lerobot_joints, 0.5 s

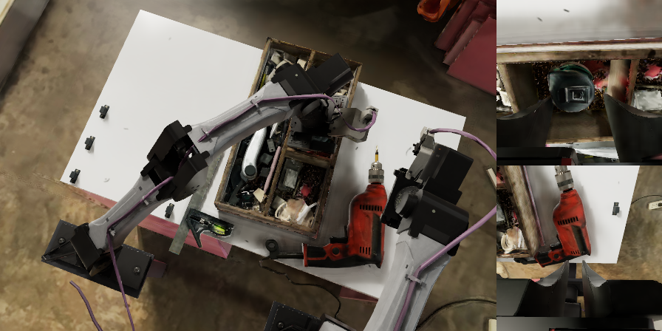R joints -7 81 79 -70 -2 -7, 266 -279 188, 32 1 -95, 0 -100 -1, 18. L joints -36 145 136 -66 21 48, 406 -89 51, -1 -43 -90, -100 -5 4, 73. Camera 55 -72 1112, 22 8 -97, 35 -94 0
{"right_j1.pos": -6.7, "right_j2.pos": 80.8, "right_j3.pos": 78.8, "right_j4.pos": -69.7, "right_j5.pos": -2.5, "right_j6.pos": -6.6, "right_grip.pos": 21, "left_j1.pos": -35.8, "left_j2.pos": 144.9, "left_j3.pos": 135.9, "left_j4.pos": -65.6, "left_j5.pos": 21.2, "left_j6.pos": 47.9, "left_grip.pos": 84}

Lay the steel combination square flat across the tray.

{"right_j1.pos": -6.7, "right_j2.pos": 80.8, "right_j3.pos": 78.8, "right_j4.pos": -69.7, "right_j5.pos": -2.5, "right_j6.pos": -6.6, "right_grip.pos": 20, "left_j1.pos": -32.4, "left_j2.pos": 127.5, "left_j3.pos": 118.7, "left_j4.pos": -62.2, "left_j5.pos": 18.2, "left_j6.pos": 36.8, "left_grip.pos": 84}
